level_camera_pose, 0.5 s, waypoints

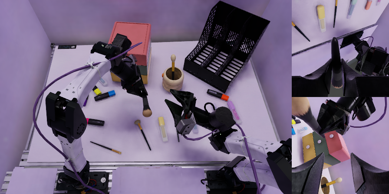R 69 698 429, -91 -21 35, 32 -91 28, 49. L -29 730 473, 58 81 -4, 80 -56 20, 17. Camera 942, -2 85 53, 100 3 0
R517674357409479535532409528049 L493683368558581496580444520017

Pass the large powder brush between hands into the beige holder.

R511670358409475534534409525050 L503668371578562492562425521000
